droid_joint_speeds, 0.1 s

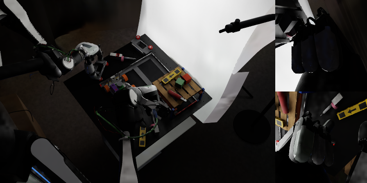R joints 8 -46 35 -26 -60 -61, 350 -214 162, -31 -15 -94, -85 -41 34, 48, tips 36 107 72, 37 35 78, 23 74 6, 39 72 -7, 54 70 -20. L joints 43 -61 40 88 81 -76, 392 187 29, 40 -57 -72, 82 57 0, 82, tips 31 -127 77, 33 -20 81, 19 -74 13, 34 -73 -1, 48 -73 -14. Camera 27 -540 1142, 33 39 -86, 76 -65 0

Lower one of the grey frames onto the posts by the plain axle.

[-0.13, -0.52, -0.11, -0.43, -0.13, 0.62, 0.04, -0.008, 0.045, 0.001, -0.007, -0.049, 0.005, 0.000, 0.000, 0.000, 0.000, 0.000, 0.000, 0.000, 0.000, 0.000, -0.46, 0.32, -0.20, -0.31, -0.14, 0.60, 0.07, 0.000, 0.000, 0.000, 0.000, 0.000, 0.000, 0.000, 0.000, 0.000, 0.000, 0.000, 0.000, 0.000, 0.000, 0.000]
